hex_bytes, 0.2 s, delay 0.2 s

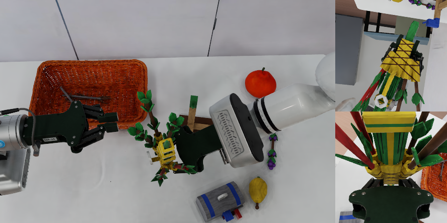R -4 560 218, -75 65 -9, -33 -26 91, 24. L -94 460 243, 99 -1 11, -11 12 99, 13. Camera 764, 0 87 50, 100 0 0

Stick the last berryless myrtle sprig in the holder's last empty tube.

7E480480C7AD7E986CFFF86F88F7147AB97D885CD4
